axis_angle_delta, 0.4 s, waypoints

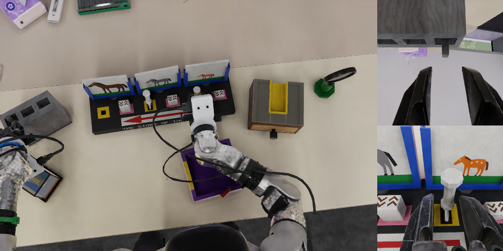R 403 -39 63, 93 5 -36, 5 -100 0, 26. L 332 379 172, 69 33 -64, -43 90 -1, 30. Camera 70 17 958, 28 -3 -96, -11 -99 0

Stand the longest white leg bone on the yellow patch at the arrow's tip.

right position: 0.0 -0.1 0.4; rotation: 0.45 -0.81 -0.36 1.0; gripper: 2.7
left position: 0.0 0.0 0.0; rotation: 0.11 -0.43 0.89 0.1; gripper: 3.1
